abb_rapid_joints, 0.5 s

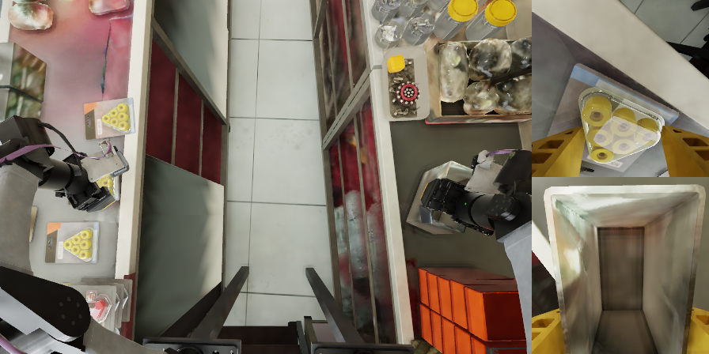R joints -28 110 73 -42 1 -4, 338 -364 43, 15 -10 -98, -41 -91 3, 72. L joints 31 132 102 -62 0 85, 371 403 20, -2 -1 -100, -81 -59 3, 60. Camera 306 -2 697, 13 4 -99, 1 -100 -4
T_ROB_R: MoveAbsJ [-28.0,109.9,72.6,-42.2,1.2,-4.4], vmax, fine, tool0;
T_ROB_R: g_MoveTo 72.1;
T_ROB_L: MoveAbsJ [30.9,131.7,102.2,-62.0,-0.3,84.7], vmax, fine, tool0;
T_ROB_L: g_MoveTo 60.1;

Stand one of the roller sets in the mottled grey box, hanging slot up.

T_ROB_R: MoveAbsJ [-27.9,109.4,69.6,-35.7,-2.1,-7.7], vmax, fine, tool0;
T_ROB_R: g_MoveTo 58.5;
T_ROB_L: MoveAbsJ [31.0,132.0,101.0,-60.1,0.0,84.7], vmax, fine, tool0;
T_ROB_L: g_MoveTo 49.7;
